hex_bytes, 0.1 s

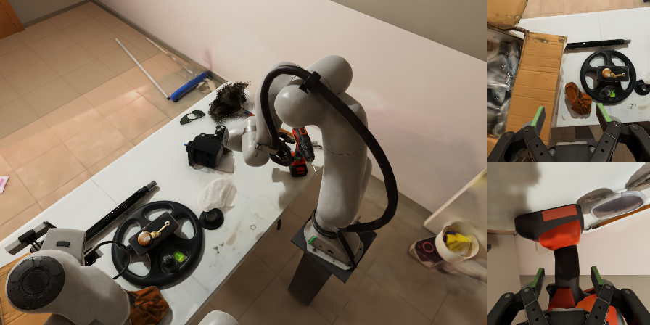R 229 1019 834, 87 46 19, -12 -17 98, 82. L -398 729 222, -36 89 29, 66 2 75, 90. Camera 1125, 0 80 60, 100 0 0

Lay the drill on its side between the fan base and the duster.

7FF7FE82780080080019A800800800800800800011
